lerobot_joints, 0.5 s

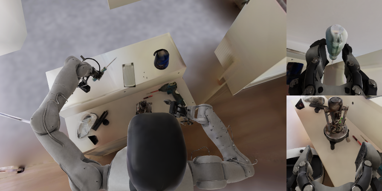R joints -88 -38 80 -118 -37 -46 29, 340 -104 164, 25 91 -34, 97 -26 0, 94. L joints -18 -48 23 -65 169 20 55, 584 285 182, 26 -23 -94, 63 78 -1, 30. Camera 70 16 1243, 32 -1 -95, -4 -100 -1
{"right_j1.pos": -87.6, "right_j2.pos": -38.2, "right_j3.pos": 79.7, "right_j4.pos": -118.4, "right_j5.pos": -36.6, "right_j6.pos": -46.3, "right_j7.pos": 28.8, "right_grip.pos": 78, "left_j1.pos": -17.7, "left_j2.pos": -47.6, "left_j3.pos": 23.0, "left_j4.pos": -64.7, "left_j5.pos": 169.3, "left_j6.pos": 20.4, "left_j7.pos": 54.9, "left_grip.pos": 25}

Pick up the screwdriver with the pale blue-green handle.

{"right_j1.pos": -87.6, "right_j2.pos": -38.2, "right_j3.pos": 79.7, "right_j4.pos": -118.4, "right_j5.pos": -36.6, "right_j6.pos": -46.3, "right_j7.pos": 28.8, "right_grip.pos": 77, "left_j1.pos": -19.8, "left_j2.pos": -49.0, "left_j3.pos": 29.2, "left_j4.pos": -64.1, "left_j5.pos": 167.1, "left_j6.pos": 21.0, "left_j7.pos": 52.0, "left_grip.pos": 0}
